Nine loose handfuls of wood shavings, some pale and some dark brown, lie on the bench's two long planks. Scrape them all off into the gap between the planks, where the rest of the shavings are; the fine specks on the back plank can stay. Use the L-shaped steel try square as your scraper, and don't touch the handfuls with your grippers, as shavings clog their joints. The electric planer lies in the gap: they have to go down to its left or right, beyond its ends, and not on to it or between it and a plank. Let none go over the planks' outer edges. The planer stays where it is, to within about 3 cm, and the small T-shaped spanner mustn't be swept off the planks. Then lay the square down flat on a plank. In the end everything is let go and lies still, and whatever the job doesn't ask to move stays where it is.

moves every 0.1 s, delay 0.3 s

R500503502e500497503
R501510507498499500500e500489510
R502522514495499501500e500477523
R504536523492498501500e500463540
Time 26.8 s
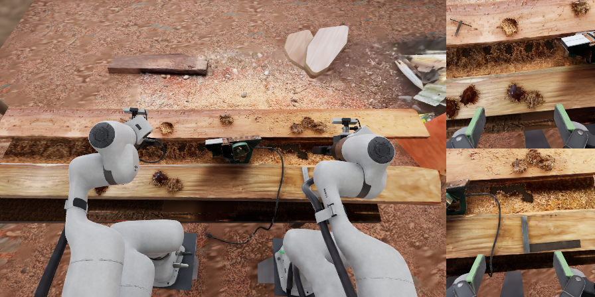C561 R611714368504589546600497498086e589668221 L431715376502589546600501494085e444669227

R506552530489498502500e501451558
R508566534486497502500e501444576
R511580535483497503500e502442593
R514590533482497503500e504445606
R517597528481498503500e506453616
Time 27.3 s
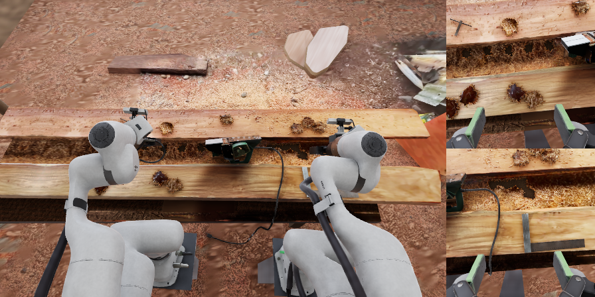C561 R612727373502592539600498499086e590660231 L431715376502589546600501494085e444669227

R518601522482498503500e508464621
R518601516482498502500e510476622
R518598509483499502500e512488617
R517591503485499502500e512498607
R515579499487499502500e511505593
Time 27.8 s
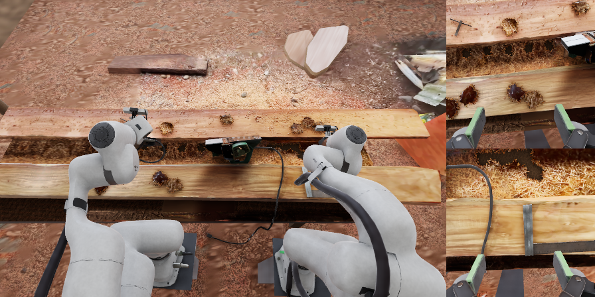C561 R615762379498598517600502501086e593645263 L431715376502589546600501494085e444669227

R513563498490499501500e510509574
R510543501494499501500e507509552
R506523505497499501500e504506531
R503509507
R502500508
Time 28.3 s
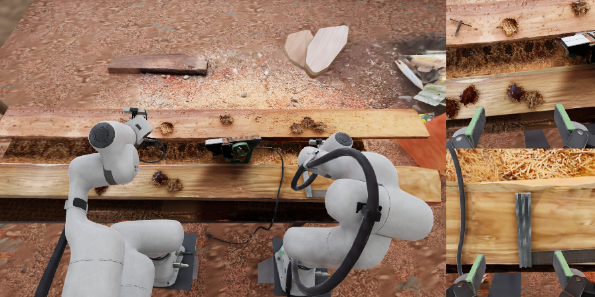C561 R620791375496600500600504501086e598644293 L431715376502589546600501494085e444669227

R502498507
R502498506
R501498505
R501499504
R501499502
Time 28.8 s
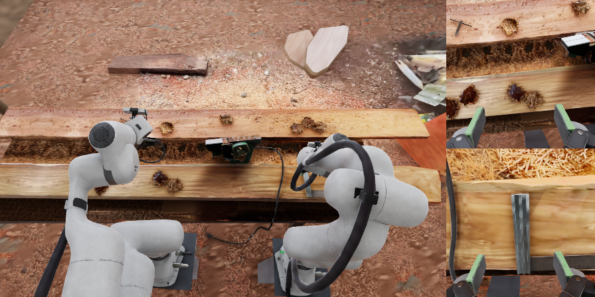C561 R620794376495600499600505501086e599645299 L431715376502589546600501494085e444669227

hold
hold
hold
hold
R500509496496500500500
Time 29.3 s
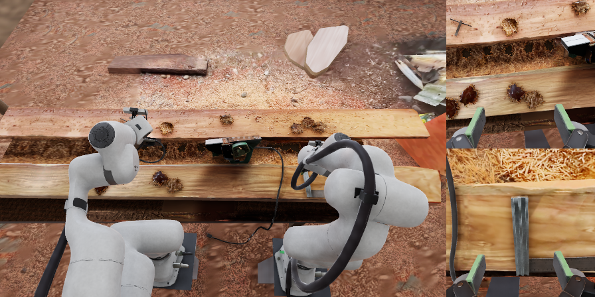C561 R621793377495600500600505502086e599645299 L431715376502589546600501494085e444669227

R500517492492500499500
R501524489488500499475
R502528488486500499475
R503528488485500498477
R503528489485500497487
R503526493489501497500
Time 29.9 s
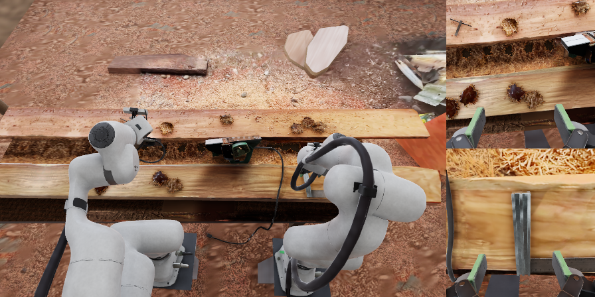C561 R620799374494599492600507502074e600647304 L431715376502589546600501494085e444669227

R503525496492501497500
R502521498495501497500
R502516499497501497500
R502511501499501497500
R502507502500501497500
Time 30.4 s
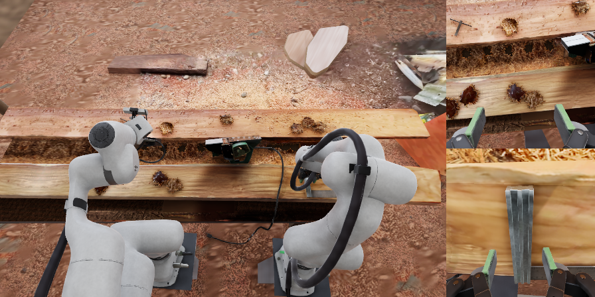C561 R620809371493598480600507502060e602651315 L431715376502589546600501494085e444669227

R502504502500501497500
R502502502500501497500
R502501501500501497460
R502501501500501497460
R501501500500501497460
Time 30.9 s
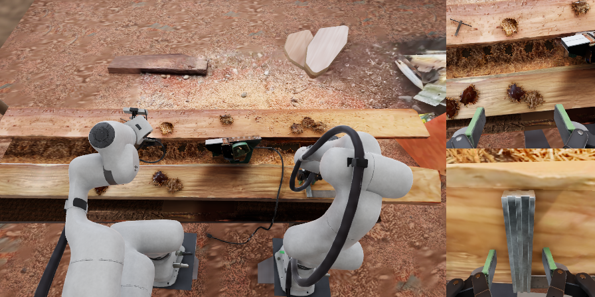C561 R620811371493598479600507503060e602653318 L431715376502589546600501494085e444669227

R499502498499501497460
R498503496499501498461
R498501494499501498471
R498501494499501498472
R498501494499501498472
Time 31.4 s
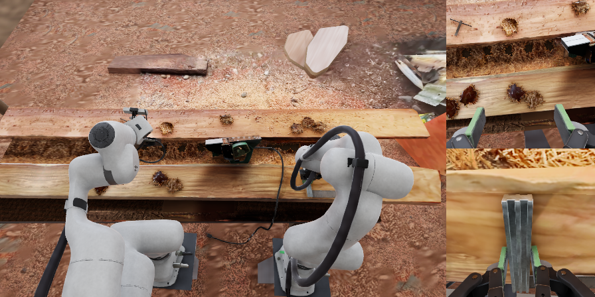C561 R622810372494598480600507502029e603653318 L431715376502589546600501494085e444669227

R498501494
R498501494
R498501494
R498501494
R498497494
R498493494
R498482494
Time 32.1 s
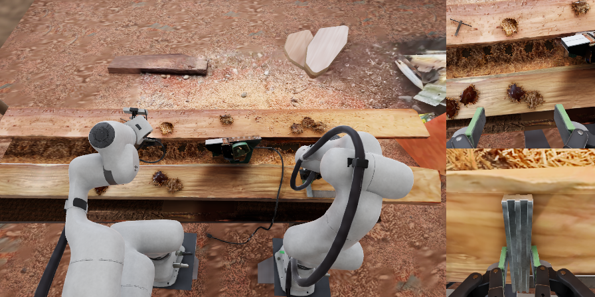C561 R621810372494598480600507501029e602653318 L431715376502589546600501494085e444669227

R498472495
R499461500500500498490
R499453506502500497490
R498448520506501496490
R497447532509501496490
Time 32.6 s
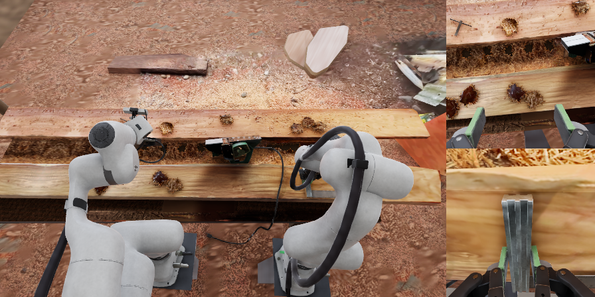C561 R621808372494598479600506502029e602652316 L431715376502589546600501494085e444669227

R496451535509501496490
R497457534509501496490
R498469522505501497490
R500479511502501497490
R502486503
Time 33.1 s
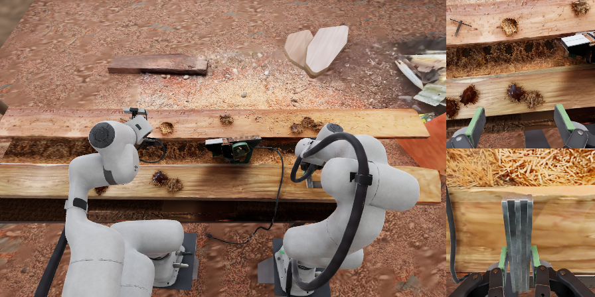C561 R619794383498599489600502502029e599648308 L431715376502589546600501494085e444669227

R502488500
R502489500
R502488500
R501489500
R501491500
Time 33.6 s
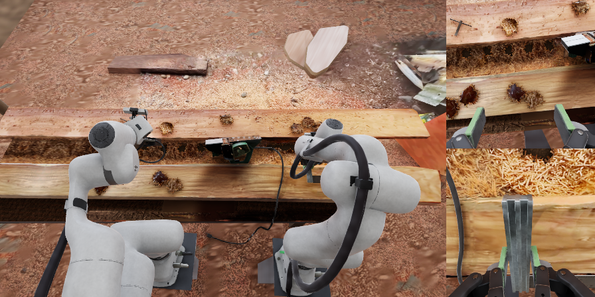C561 R619792386499600491600501501029e599647306 L431715376502589546600501494085e444669227

R500494500
R500498499
hold
R501502499
R501503499
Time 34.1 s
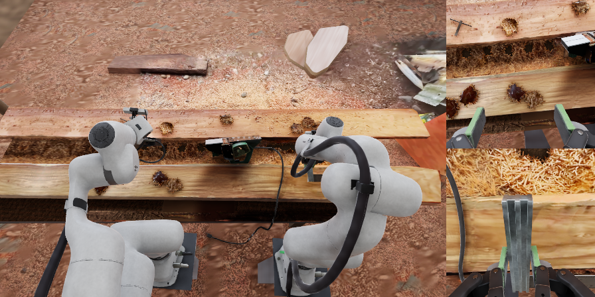C561 R619788386500600491600500501029e598646304 L431715376502589546600501494085e444669227

R501503499
R501503499
R501502499
R500502500
hold
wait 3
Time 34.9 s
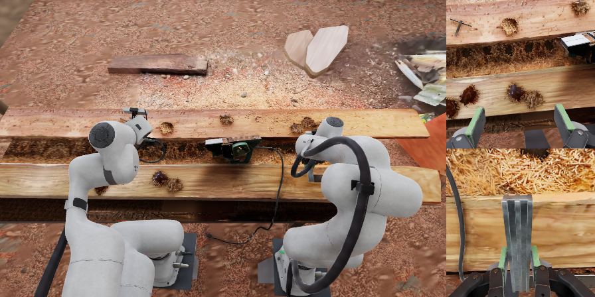C561 R619789386500600490600500501029e598647305 L431715376502589546600501494085e444669227

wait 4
R501501505501499500490e500501502
R501499517503499500490e501503507
R502497534505499500490e501505516
R502495555508499499490e501510526
R500493576510498499490e501515537
R497494594512498500490e501520547
R493494608513499500490e501527555
R488496618515499501490e501533561
R483497625516499502490e500539564
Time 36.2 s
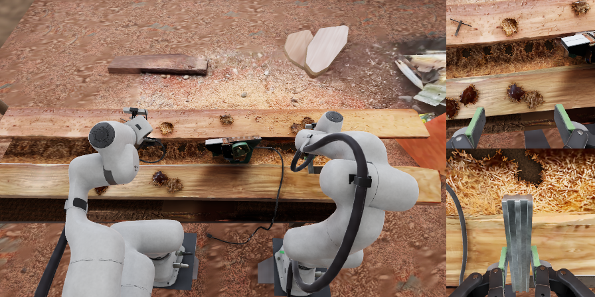C561 R621785403503600501600497503029e598650311 L431715376502589546600501494085e444669227

R479498629517499503490e500545566
R476499629518499504490e499551565
R473499627519499505490e499556563
R472499622519500505490e498559559
R471499615519500506490e498562554
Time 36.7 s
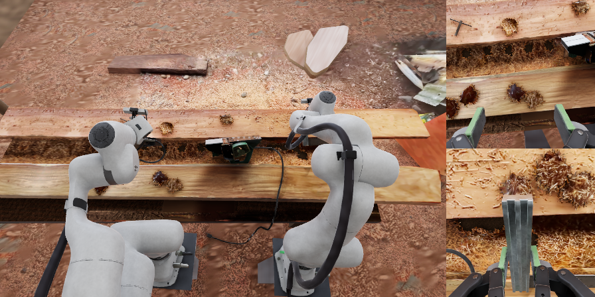C561 R618781445505597522600494505029e598660329 L431715376502589546600501494085e444669227

R471498606518500506490e498563549
R472498595518500507490e498562543
R475497584517501507490e498559537
R479497573515501507490e498555531
R484496561513501507490e499549525
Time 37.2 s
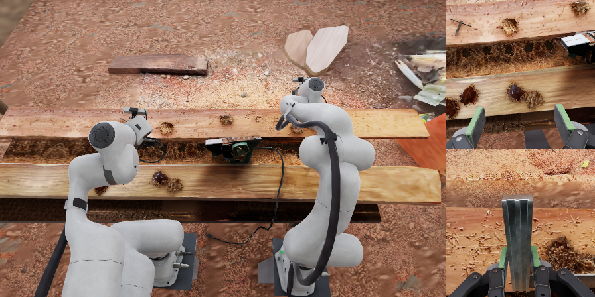C561 R608779482501590543600496507029e597677346 L431715376502589546600501494085e444669227

R488496549511501506490e500542519
R493496536508501505490e501532514
R497496525506501504490e502522509
R499496517504501504490
R500496512503501504490
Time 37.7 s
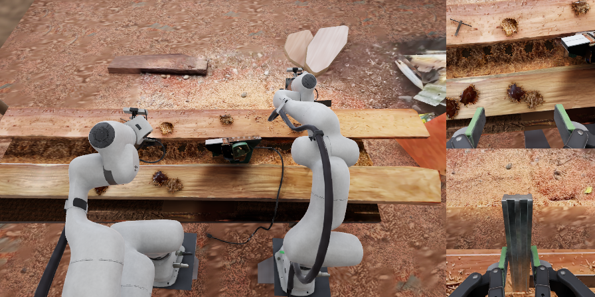C561 R602779501498583555600498506029e596691354 L431715376502589546600501494085e444669227

R501496510503501504490
R501497508502501504490
R501497508502501503490
R501498506502501503490
R502499505
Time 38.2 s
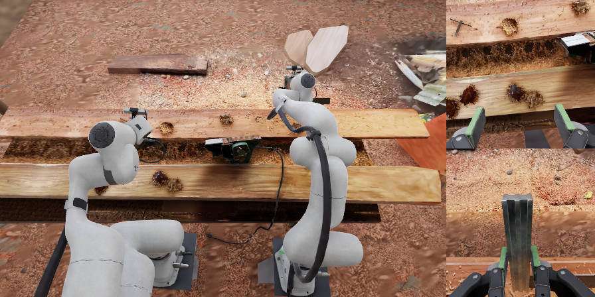C561 R602779503498582557600499506029e596694355 L431715376502589546600501494085e444669227

R502500503
hold
hold
hold
R498499499
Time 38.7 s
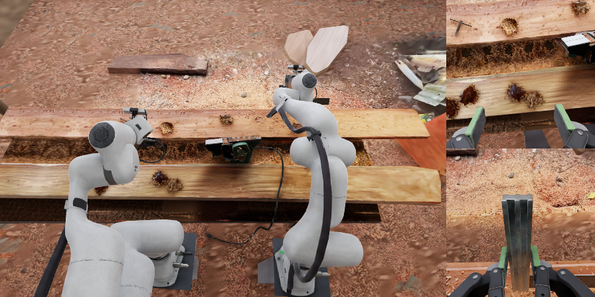C561 R602778505496581558600502504029e597696356 L431715376502589546600501494085e444669227

hold
hold
hold
hold
hold
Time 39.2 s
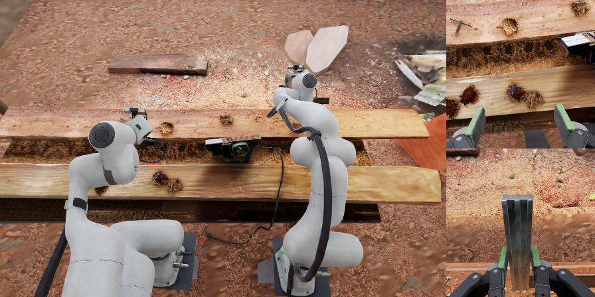C561 R602778505496581559600502505029e597696356 L431715376502589546600501494085e444668228

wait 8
R501511498 L501502515
R501522497 L503503529500501500500
R501531494 L504505543500502499500
R501538493 L507506551500503499500
R501535486 L509505556499504498500
R501530480 L509504559499504498500
R501519472 L508504560499504498500
R500509465 L507504560499504498500
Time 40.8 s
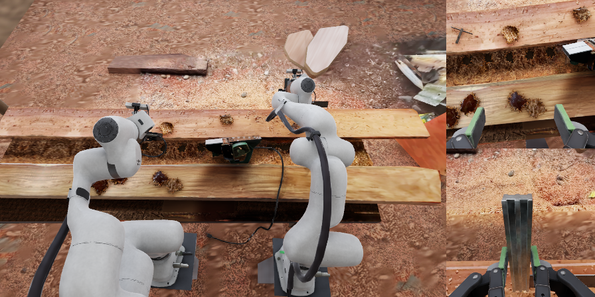C561 R602787503496581558600501504029e597697356 L432717386502588548600501493085e442661237

R500501455 L507503555499504498500
R500495447 L507502550499504498500
R500493441 L506501545500504498500
R499493437 L507501542500504498500
R499493435498498501490 L508501541501504498500
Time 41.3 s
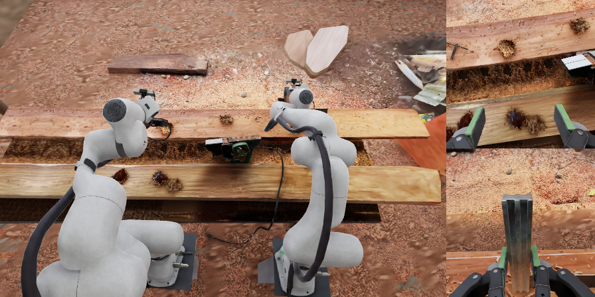C561 R603794494497580560600500504029e598693354 L435719404504588547599500490085e440650255

R498494435 L509501541501504498500
R498494435 L511501541501505497500
R498493436 L512501541501506497500
R498493437 L512501540501506497500
R498492438 L516501544502507497500
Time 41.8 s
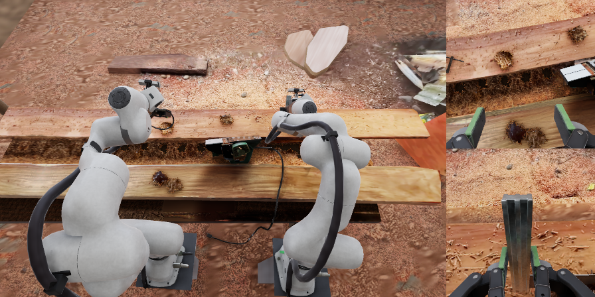C561 R604793475497580560600501504029e602680348 L438721416507588548599499486085e438645269

R498491439 L520502547503509497500
R498482444 L526503549503511497500
R497473449 L529504549504512497500
R495459463500497500490 L533504548504514496500
R493449474500495500490 L536503545505515496500
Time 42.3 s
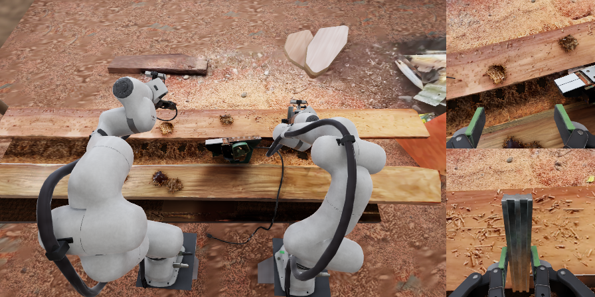C561 R604793456497581559600502504029e606670339 L444722429515586548597496477085e438643282

R486446486502489502490 L538503541505516496500
R480448492503483504490 L540502538506517495500
R477453497504477505490 L543501534506517495500
R478459501505475506490 L544501531506518495500
R476464505507474507490 L546501527506519495500
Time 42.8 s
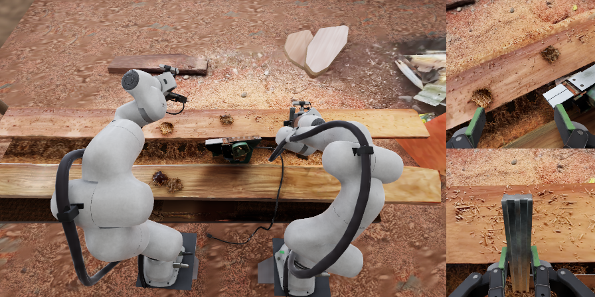C561 R600778449490579561599504510029e612662328 L458725441529582548591491460085e440643296

R472468511508473508490 L548501524506520495500
R468471515509472510490 L549500521505520494500
R467472519510472511490 L550500520505520494500
R469472522511473512490 L550499519506521494500
R471472523511473513490 L551499519506521494500
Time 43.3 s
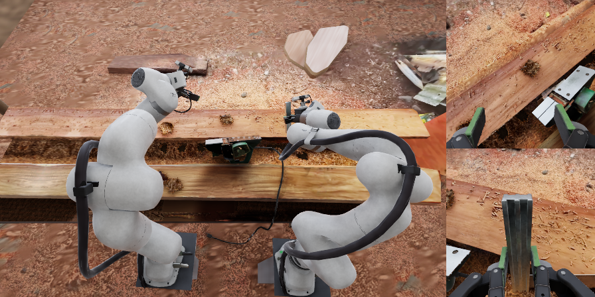C561 R592767447467575558591508541029e632664318 L475726448546576546579489439085e445645306

R472473523511473513490 L552500519506521494500
R473472524511473514490 L552500519506520494500
R474472523511473513490 L552500519506520493500
R476472523511474513490 L552500519507520493500
R477473523511474513490 L551500519507520493500
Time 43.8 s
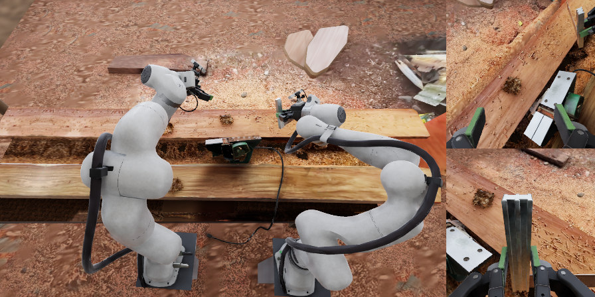C561 R580762451441565548570512570029e650681318 L494727452561570537560489421085e449648315

R477474523511475513490 L550500520507520493500
R477475524511475512490 L549500520506520493500
R478476524511475512490 L548500520506520493500
R479477523510475511490 L548500520506521493500
R480477523510475511490 L549500520506521492500
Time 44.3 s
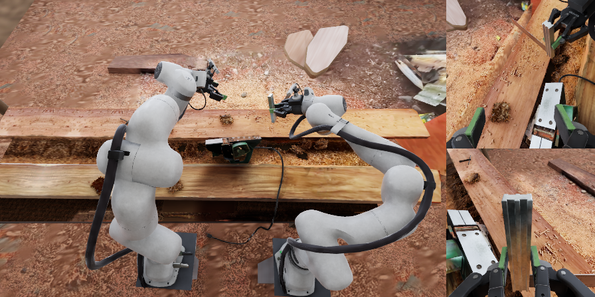C561 R569756454420552530541511591029e656700324 L513729455574563525538491408085e454653325

R489482521507483508490 L535499518505515494500
R492483520506485508490 L532499517505513494500
R495484517505486507490 L530498515504513494500
R497483515505486507490e470510526 L530496513504513494500
R500484514504491506490e476504520 L523495512503509495500
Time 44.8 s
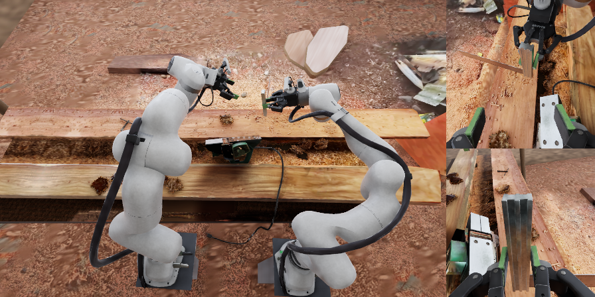C561 R559752458410542510513504599029e651713336 L528731459581557511517495402085e458661336

R504487513503495504490 L520496511503508495500
R509491510 L518496509502508496500
R511493507 L517495508502508496500
R512495506 L515495508502507496500
R512495505 L513496507502506496500
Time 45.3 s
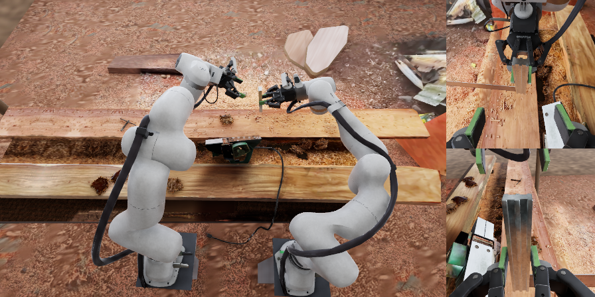C561 R555749460407536501500500600029e645716342 L537731461584554504506497400085e461667343

R509496505e497492501 L512496506502506497500
R505497503e496491501 L512496505502506497500
R501499502 L512496505501506497500
L509496504501505497500
R500500499500500497490 L506496504501504497500
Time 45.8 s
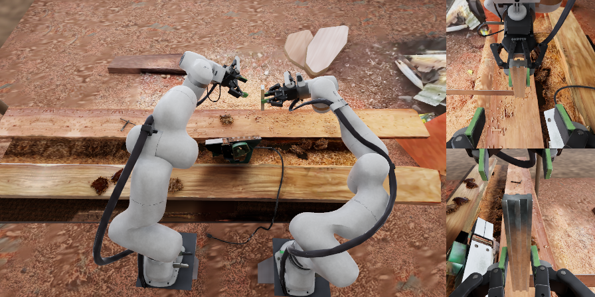C561 R558748462406534501500499600029e644716343 L541731462586552500500499400085e462671346

L503496503501503498500
R502500498 L502495502500502498500
R502501498 L502495501
R501502498 L502495500
R500502498 L501496500
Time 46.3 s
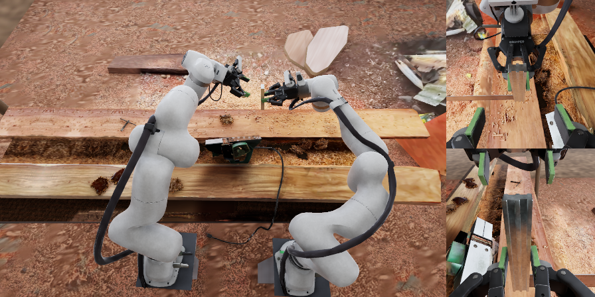C561 R558747462407536500500499600029e643714343 L543731463586551498498500400085e462673348

R499501498 L501498501
R499500498
R499499498
hold
hold
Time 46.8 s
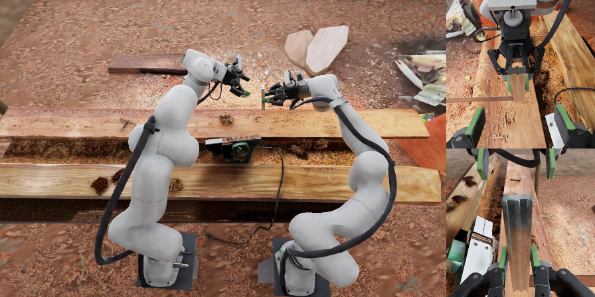C561 R558748462407537500500499600029e643714343 L543730463587550497496500400085e462674349

hold
hold
R499498501
R499498501
R498498502
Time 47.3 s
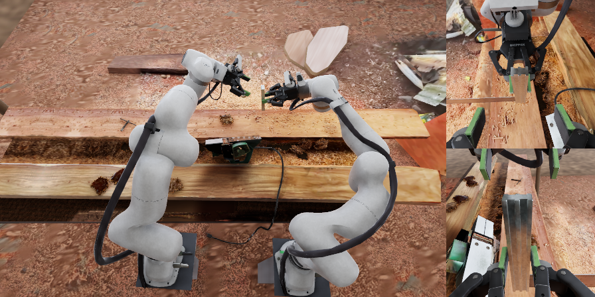C561 R558748461407536500500500600029e643714343 L543730463587549496496500400085e462674349

R499499502
R499499502
hold
hold
hold
hold
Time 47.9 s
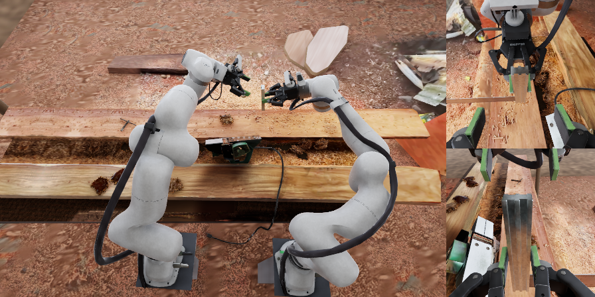C561 R558748462407536500500499600029e643714343 L543730463587549496496500400085e462674349

L513506499500500500470
L527513499500500500470
L528514500501500501474
L532517503501500501483
L532517505502499501493
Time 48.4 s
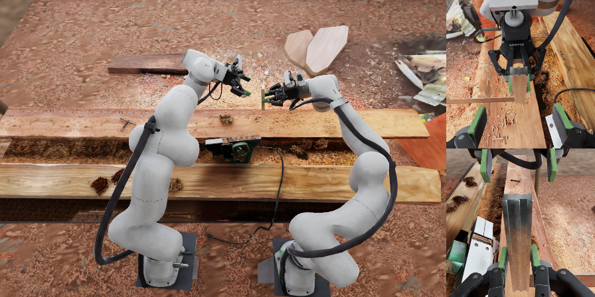C561 R558748462407536501500499600029e643714343 L545731462587549496495500400072e462675350

L529516507
L527515508
L521512508
L517509508
L512507508
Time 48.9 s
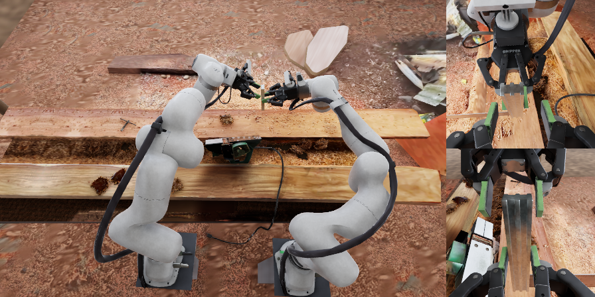C561 R558748462407536501500499600029e643714343 L556736460587549495494500400056e466678351

Re498494501 L510505507
Re498494501 L507504507
L505503507
R501502500 L504503506501498501460
R501503500 L504503506501498501460
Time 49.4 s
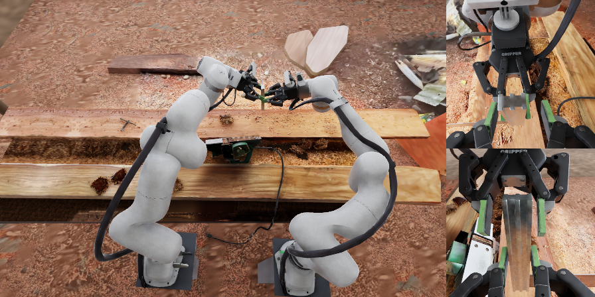C561 R557747462406535501500499600029e643714343 L560738460587549495494500400056e468680351

R501502500 L504503506501498501460
L504503505501499501460
L504502501500500501466
L503501499500500500471
R498499500 L502501499500500500471
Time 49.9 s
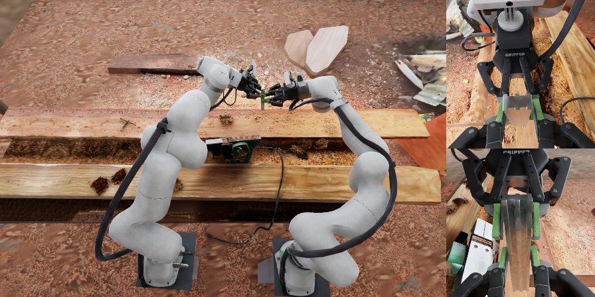C561 R558748462406534501500499600029e643714343 L560738462587550497496501400029e468681352

R497499500 L501502499500500501471
R497500499 L501502499
R497500499 L501502499
R497500499 L501502499
R497499499 L501502499
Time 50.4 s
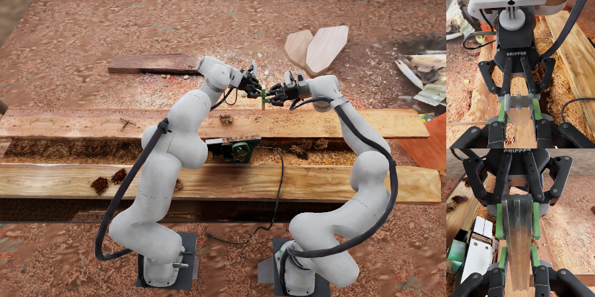C561 R559748462407536501501499600029e643712343 L561738462587549497496501400029e469681352

R497499499499500500540 L501501499
R497499499499500500540
R498498499499500500540
R502500500500500500540
R513499501499501500540 L494496502
R521498502499501500531 L492494503
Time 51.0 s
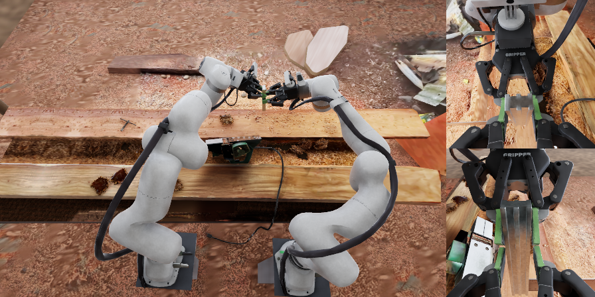C561 R557747462407536500500499600046e643712343 L563740461587550496495501400029e469681352

R532494501499501501522 L487509502500498507490
R540490499499500501513 L483523500499496513490
R546487497499499501505 L480535498498495519490
R548486496 L481542495498494521490
R548486496 L481546493497493522490
